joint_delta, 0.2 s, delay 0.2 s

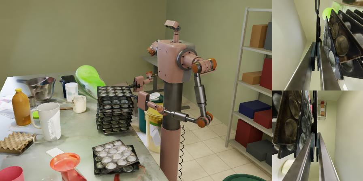R joints 52 -76 -89 -122 -56 -21 -28, 302 -257 326, 90 44 2, -5 6 100, 3. L joints -81 -78 151 -103 42 -7 51, 337 -57 316, 40 -91 8, 5 -6 -100, 3. Camera 949 1675 1035, -32 -88 -34, -94 35 0

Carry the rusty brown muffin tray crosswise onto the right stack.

R505486509528521469473497 L506494490516505484510497
